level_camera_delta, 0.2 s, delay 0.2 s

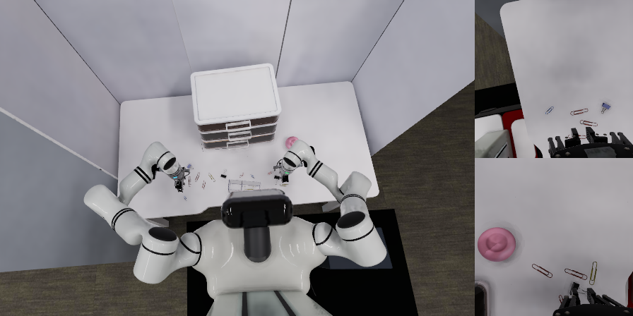R 181 1256 328, 0 100 4, 13 4 -99, 19. L -244 1186 285, 0 100 0, 7 0 100, 19. Camera 1324, -1 95 31, 100 1 0

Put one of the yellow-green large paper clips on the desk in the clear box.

R532528468496525500501 L500500500500500500502
